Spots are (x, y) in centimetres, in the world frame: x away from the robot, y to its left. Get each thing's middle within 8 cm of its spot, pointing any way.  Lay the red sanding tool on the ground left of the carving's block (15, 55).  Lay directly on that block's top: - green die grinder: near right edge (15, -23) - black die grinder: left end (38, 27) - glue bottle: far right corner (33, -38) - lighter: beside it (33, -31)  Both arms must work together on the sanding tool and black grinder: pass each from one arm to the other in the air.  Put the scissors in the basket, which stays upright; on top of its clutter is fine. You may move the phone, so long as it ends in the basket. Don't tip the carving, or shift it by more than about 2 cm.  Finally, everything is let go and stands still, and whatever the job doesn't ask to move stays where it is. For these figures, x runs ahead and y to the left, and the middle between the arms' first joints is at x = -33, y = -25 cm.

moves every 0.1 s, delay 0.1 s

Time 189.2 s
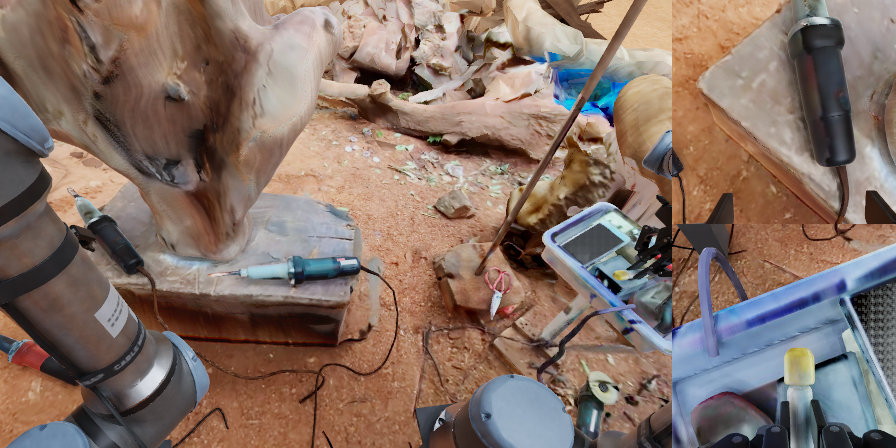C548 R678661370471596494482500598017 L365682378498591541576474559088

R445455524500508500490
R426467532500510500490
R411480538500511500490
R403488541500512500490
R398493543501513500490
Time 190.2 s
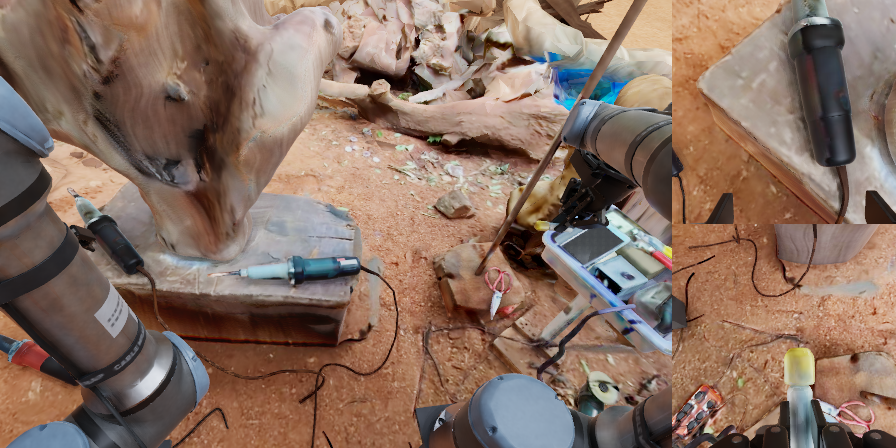C548 R628650391471596501505500600017 L365682378498591541576474559088

R398521546500512500490
R399526546500511500490
R401532546500511500490
R402537546500511501490
R405543546500510501490
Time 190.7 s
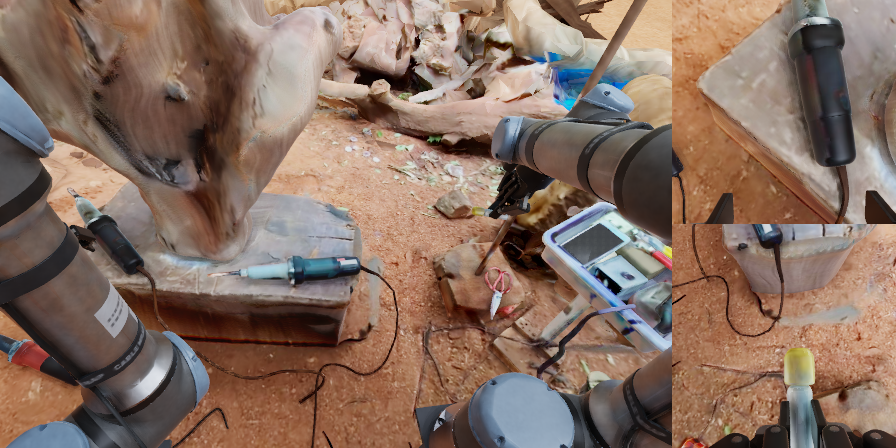C548 R598657405471596505517500599017 L365682378498591541576474559088

R406547546500510501490
R408550546500510500490
R409552546500509500490
R409553545500509500490
R409553545500509500490
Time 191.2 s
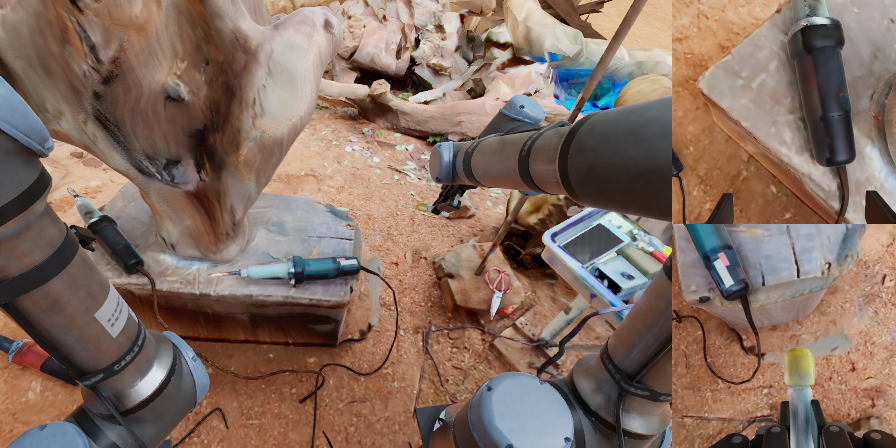C548 R571671419471595508527500596017 L365682378498591541576474559088

R409553546500509500490
R409552547500509500490
R409553546500509501490
R409554546500509501490
R410556543501508501490
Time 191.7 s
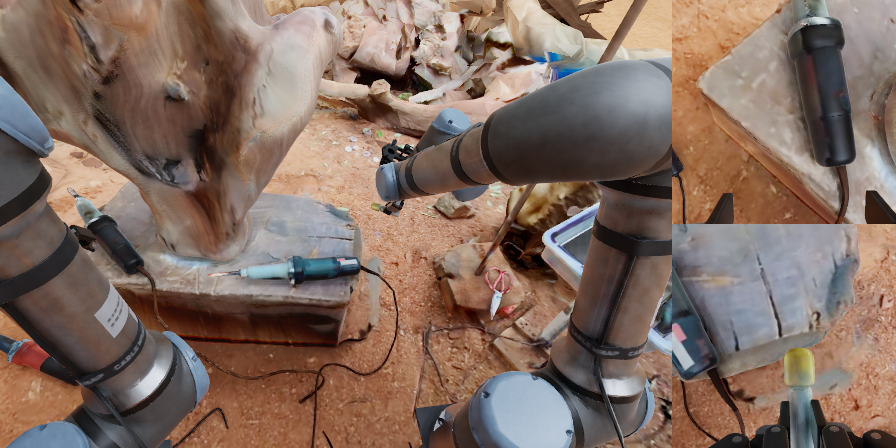C548 R544687433472595510536500593017 L365682378498591541576474559088

R410558540501507500490
R417558533500505500490
R424557527
R441554520
R455551514
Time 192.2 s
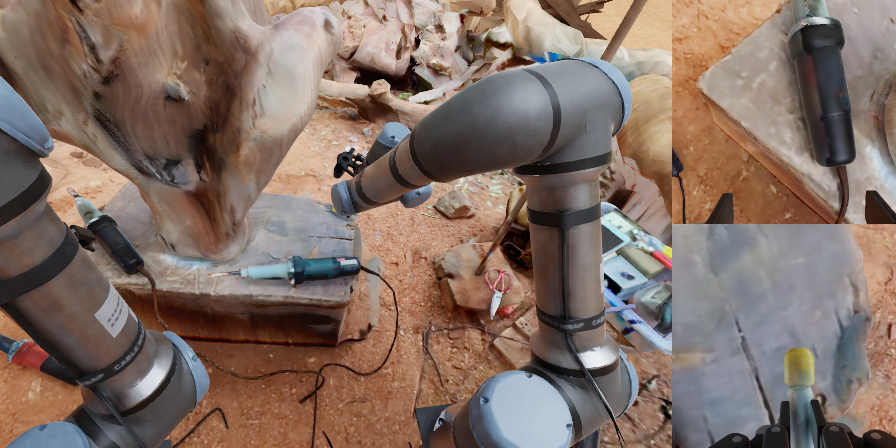C548 R519704443472595512541500591017 L365682378498591541576474559088

R472543508
R483536505
R491528503
R495523502
R498515501
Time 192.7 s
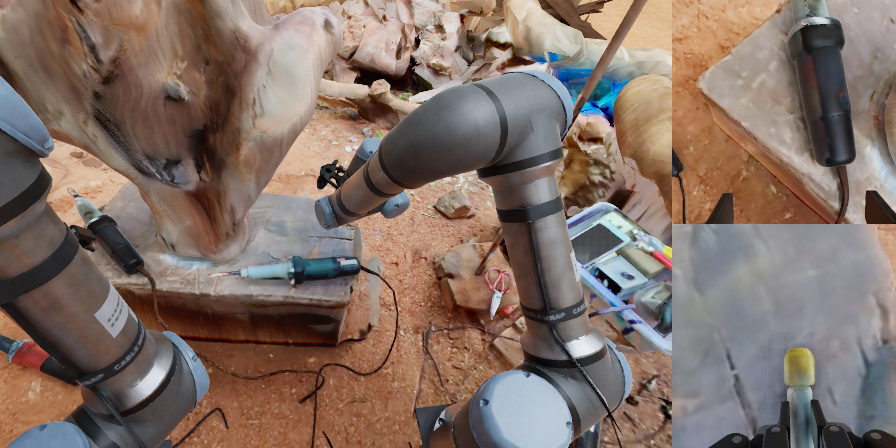C548 R512716445472595512542501591017 L365682378498591541576474559088

R499510501
R499505500
R499503500
R499501501501500500516
R499501500501500500516
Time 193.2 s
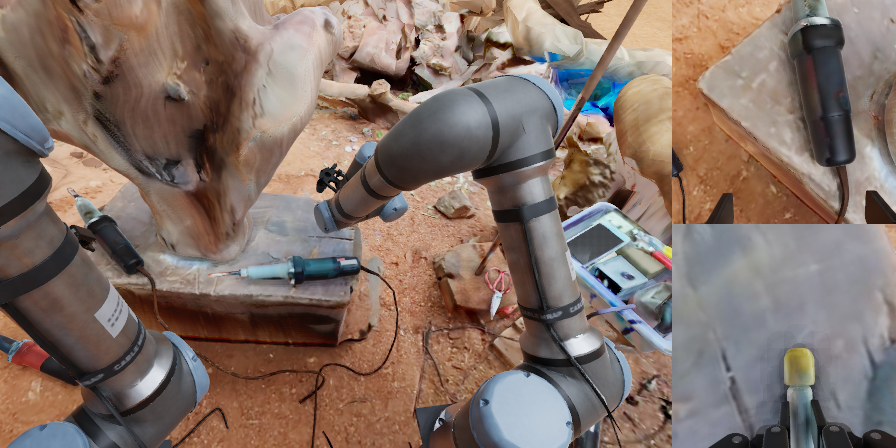C548 R512717445472595512542500591017 L365682378498591541576474559088

R500501500500500500516
R500501500500500500516
R500501500500500500510
hold
hold
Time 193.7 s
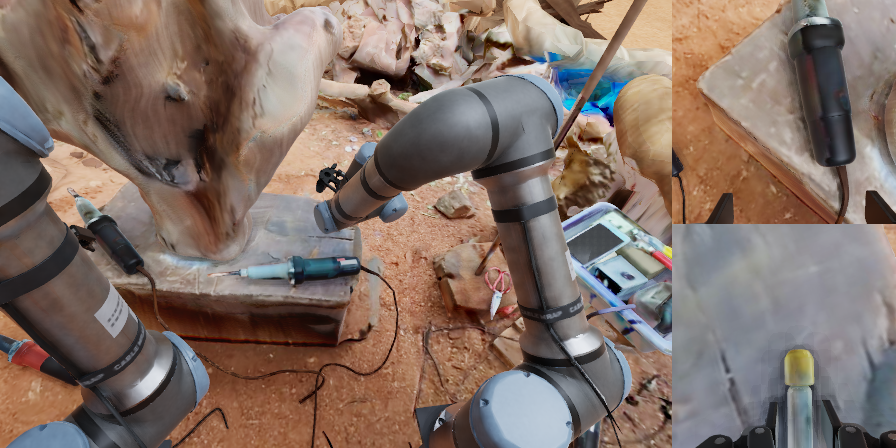C548 R512717445472595513542500591033 L365682378498591541576474559088

R502494499
R504486498
R512470494500500500505
R519454491500501500505
R538445483500502500505
R553440476500504500505
R569439469499506500500
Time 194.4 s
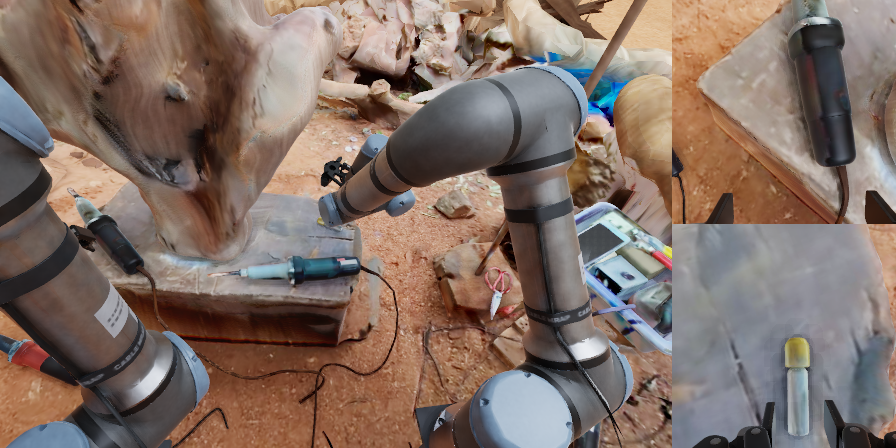C548 R518706443473595513542500591038 L365682378498591541576474559088

R579440464499508500500
R585440460499509500500
R589441458499509499500
R590441457500509499500
R591441457500509499500
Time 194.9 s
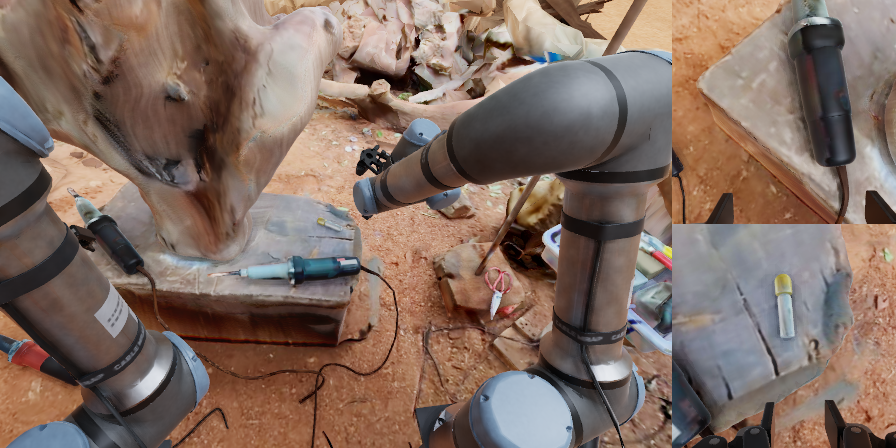C548 R543688432474596514550500587038 L365682378498591541576474559088

R591441457500509499500
R591441457500509500500
R591441456499510500500
R591441456499510500500
R592442456499510500500
